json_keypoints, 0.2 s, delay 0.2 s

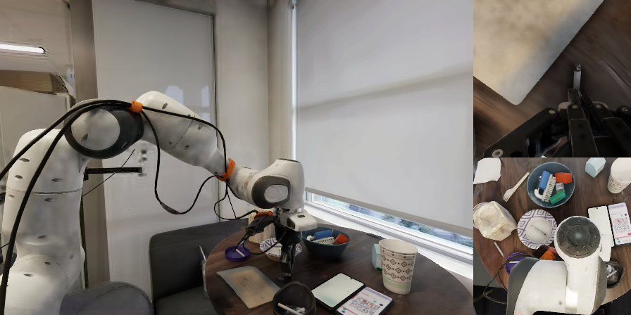R 579 -39 13, -1 0 -100, 76 66 -1, 6. Camera 163 -556 411, 44 90 -7, 90 -44 -2
{"arm": {"points": [579.6, -38.3, 132.8, 569.3, -47.2, 12.9, 588.7, -30.4, 12.7]}}

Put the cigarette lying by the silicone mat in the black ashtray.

{"arm": {"points": [577.2, -41.3, 151.8, 568.4, -47.6, 31.9, 583.7, -34.5, 31.8]}}
